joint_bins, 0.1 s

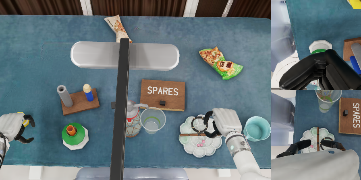R joints 20 -55 18 -127 -43 54 -37, 345 -267 144, 1 50 -87, 100 0 1, 25, tips 1 101 118, -13 123 146, -18 70 92, -34 75 80, -51 77 69. L joints -49 -54 32 -117 57 76 -3, 326 345 148, 1 -50 -87, 100 3 0, 38, tips -1 95 122, 17 129 147, 20 69 88, 37 74 78, 53 77 69. Camera 7 -18 1209, 42 0 -91, 0 -100 0

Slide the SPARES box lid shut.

126 130 128 127 126 127 129 74 128 128 128 128 128 128 128 128 128 128 128 128 128 128 128 128 128 128 128 128 128 128 108 128 128 128 128 128 128 128 128 128 128 128 128 128 128 128
